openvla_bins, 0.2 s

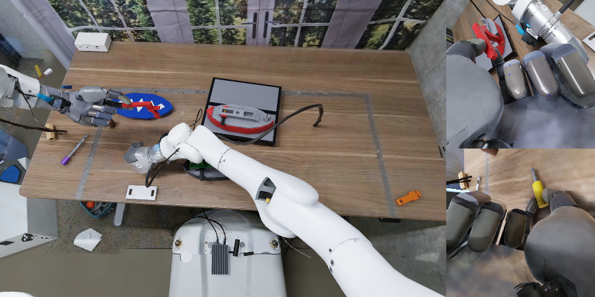R -279 17 931, -27 -42 87, 94 -33 14, 10, tips -61 -154 223, -61 -173 224, -31 -144 132, -12 -150 119, 3 -158 114. L -254 -123 713, 99 13 -5, -1 45 89, 8, tips -61 155 217, -61 172 218, -29 146 128, -12 151 120, 5 160 111. Camera 855, -2 -42 -91

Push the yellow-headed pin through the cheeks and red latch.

129 127 129 128 129 129 0 128 128 128 128 128 128 128 128 128 128 128 128 128 128 128 128 128 128 128 128 128 0 128 128 128 128 128 128 128 128 128 128 128 128 128 128 128
